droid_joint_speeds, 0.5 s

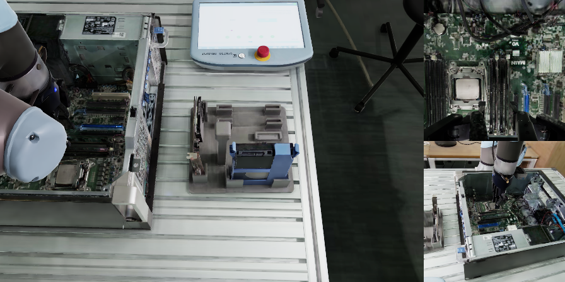R joints 62 -97 130 -123 -91 63, 392 -62 108, -1 0 -100, 100 -1 -1, 33. Camera 60 -361 734, 46 2 -89, 2 -100 -1

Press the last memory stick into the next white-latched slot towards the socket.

[0.00, -0.09, -0.09, 0.18, 0.00, 0.00, 0.30]
